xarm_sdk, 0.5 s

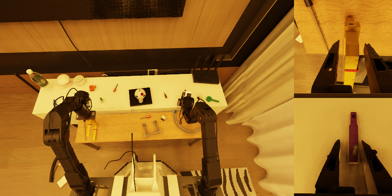R 519 -297 19, 86 -15 -49, -17 -99 0, 27. L 327 341 109, -2 0 -100, 3 -100 0, 32. Camera 34 -14 982, 45 0 -89, -1 -100 0
right.set_servo_cartesian([519.5, -296.9, 18.6, -179.6, -60.5, -10.1])
right.set_gripper_position(227)
left.set_servo_cartesian([327.2, 341.3, 109.1, 179.8, 1.4, 1.6])
left.set_gripper_position(270)

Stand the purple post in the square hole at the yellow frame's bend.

right.set_servo_cartesian([532.0, -301.4, 8.7, -180.0, -60.2, -9.7])
right.set_gripper_position(194)
left.set_servo_cartesian([327.0, 340.6, 93.4, 179.8, 1.7, 1.7])
left.set_gripper_position(227)
